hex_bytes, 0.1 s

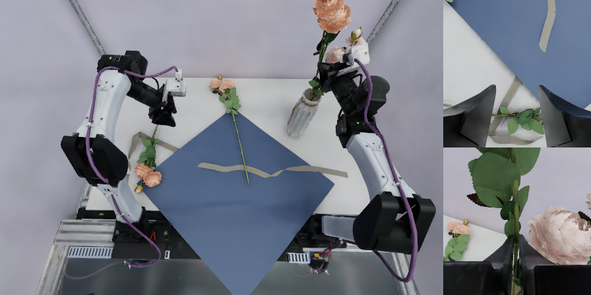R 307 473 553, -28 -16 95, 96 -14 26, 6. L -167 607 460, 71 70 1, 4 -2 -100, 51. Camera 842, -1 87 49, 100 1 0

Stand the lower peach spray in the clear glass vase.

7668037DF7F77F781FFFF80080080080080080074E
